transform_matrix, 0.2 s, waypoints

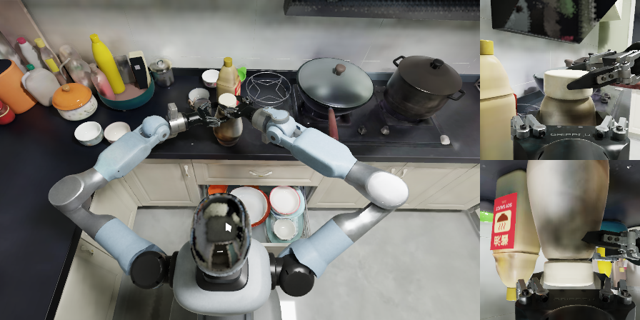R 616 12 241, 72 64 -27, -67 74 0, 71. L 613 10 193, 44 -89 -9, -90 -45 1, 79. Camera -157 -27 980, 55 -2 -83, 1 -100 3
right matrix: -0.200 -0.670 0.715 0.616 -0.182 0.743 0.645 0.012 -0.963 -0.001 -0.270 0.241; gripper: 0.071
left matrix: 0.044 -0.895 0.444 0.613 -0.075 -0.446 -0.892 0.010 0.996 0.006 -0.087 0.193; gripper: 0.079

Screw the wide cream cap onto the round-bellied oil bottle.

right matrix: -0.222 -0.567 0.794 0.606 -0.155 0.824 0.545 0.023 -0.963 -0.002 -0.270 0.239; gripper: 0.059
left matrix: 0.047 -0.815 0.578 0.612 -0.069 -0.580 -0.812 0.009 0.997 -0.002 -0.083 0.194; gripper: 0.039
